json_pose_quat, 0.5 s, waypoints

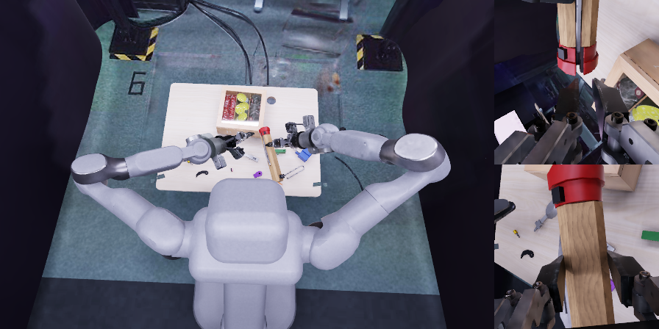R 434 -88 183, 16 62 -77, 30 -77 -56, 40. L 466 -3 217, 50 -66 -56, -7 61 -79, 13. Camera -40 0 1374, 30 1 -95, 4 -100 0
{"right": {"position": [0.434, -0.088, 0.183], "rotation": [0.317, -0.933, -0.116, -0.127], "gripper": 0.040}, "left": {"position": [0.466, -0.003, 0.217], "rotation": [0.216, -0.146, 0.870, -0.418], "gripper": 0.013}}

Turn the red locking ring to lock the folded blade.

{"right": {"position": [0.435, -0.079, 0.183], "rotation": [0.336, -0.928, -0.101, -0.128], "gripper": 0.000}, "left": {"position": [0.477, -0.011, 0.212], "rotation": [0.220, -0.148, 0.872, -0.412]}}
